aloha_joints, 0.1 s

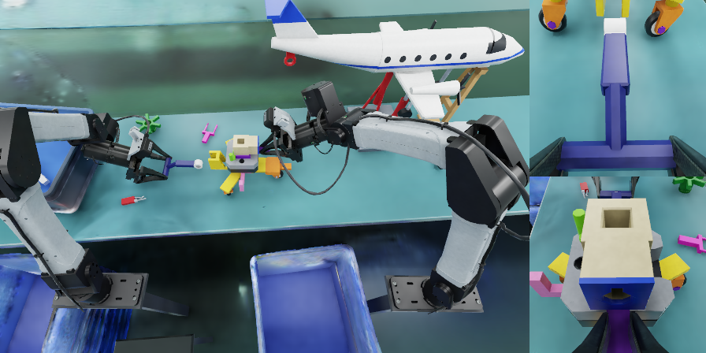R joints 38 114 80 -9 -44 -33, 325 4 135, -1 87 -50, 100 2 0, 14. L joints 6 114 65 -51 59 99, 320 289 52, 0 -86 -51, -100 -2 3, 64. Camera -85 -3 714, 49 1 -87, 1 -100 -1
[0.102, 1.994, 1.136, -0.883, 1.030, 1.728, 0.65, 0.667, 1.993, 1.391, -0.158, -0.761, -0.577, 0.14]

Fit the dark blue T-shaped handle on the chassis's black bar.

[0.079, 2.035, 1.161, -0.879, 1.109, 1.763, 0.53, 0.667, 1.993, 1.391, -0.158, -0.761, -0.577, 0.00]
